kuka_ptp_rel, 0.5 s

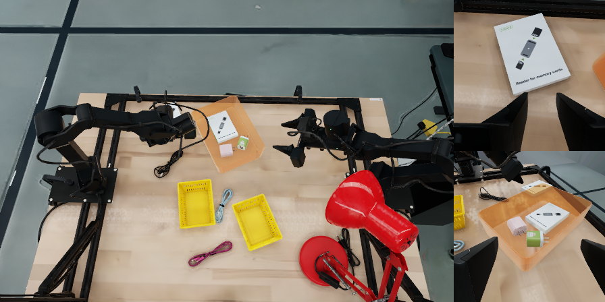R joints -29 60 20 15 -9 -4, 139 -156 151, 31 86 -41, 94 -33 0, 79. L joints 24 92 49 -32 -34 -67, 205 219 64, 59 4 -81, 8 -100 1, 26. Camera -336 7 1023, 43 1 -90, 2 -100 0

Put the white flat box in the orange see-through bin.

R: PTP_REL {A1 -0.06, A2 -0.03, A3 0.10, A4 0.04, A5 -0.16, A6 -0.51}
R: GRIP(79.4)
L: PTP_REL {A1 6.62, A2 2.66, A3 -0.19, A4 3.45, A5 11.40, A6 9.10}
L: GRIP(26.9)
